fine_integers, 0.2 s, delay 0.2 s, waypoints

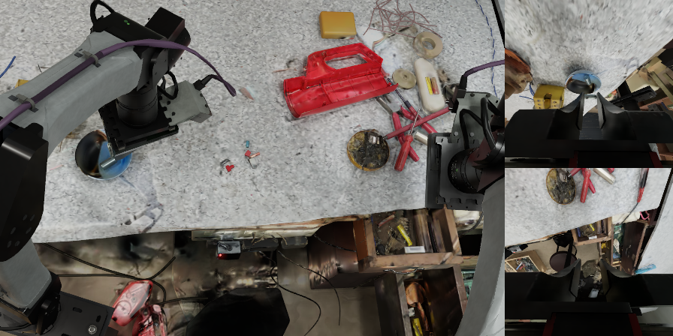R 314 -292 178, 35 -7 -94, 22 -96 15, 39. L 273 201 74, -6 1 -100, -76 -64 4, 26. Camera -2 -3 843, 37 -1 -93, 28 -95 13
31440,-29203,17815,29633,3649,5198,3944,27251,20053,7423,28335,-13168,-925,2585

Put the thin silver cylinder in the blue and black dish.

31484,-29210,17857,29643,3739,5149,4012,27609,23342,4785,30016,-9560,-181,2356
